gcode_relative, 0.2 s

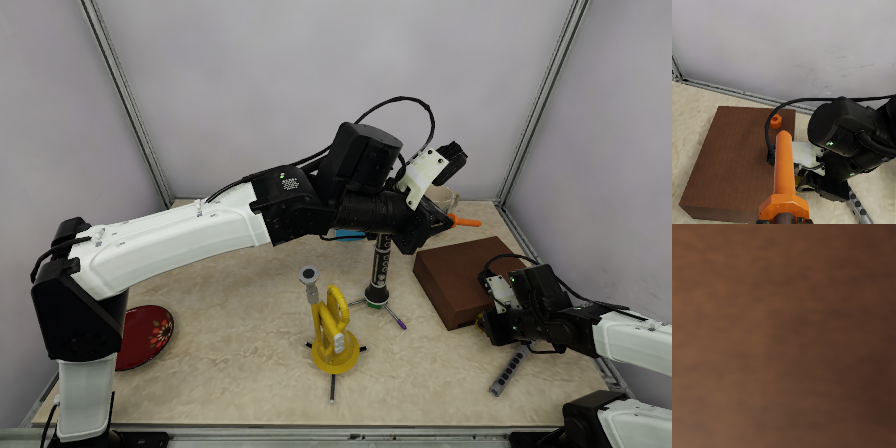R 237 -327 35, 55 15 -82, 26 -97 -1, 20. L 208 -153 352, 32 -87 -38, -94 -35 0, 9. Camera -170 7 659, 77 0 -64, 0 -100 0

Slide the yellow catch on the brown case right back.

T1 G91 G1 X1.3 Y3.1 Z5.7 A0.4 B-0.9 C0.8 S15.3
T2 G91 G1 X0.0 Y0.0 Z0.0 A0.0 B0.0 C0.0 S2.6
